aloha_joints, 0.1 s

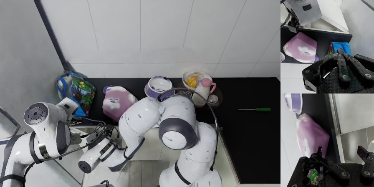R joints -8 17 70 -140 -83 109 52, 383 108 464, 74 -32 -59, -53 26 -81, 87. L joints 1 -64 10 -160 6 125 3, 347 274 700, 47 0 -88, -1 100 0, 0. Camera -137 21 1389, 66 -12 -74, -18 -98 0
[0.014, -1.109, 0.170, -2.797, 0.108, 2.184, 0.046, 0.00, -0.140, 0.303, 1.216, -2.443, -1.443, 1.899, 0.907, 1.00]

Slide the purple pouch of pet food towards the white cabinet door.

[0.014, -1.109, 0.170, -2.797, 0.108, 2.184, 0.046, 0.00, -0.326, 0.111, 1.303, -2.493, -1.334, 2.083, 0.858, 1.00]
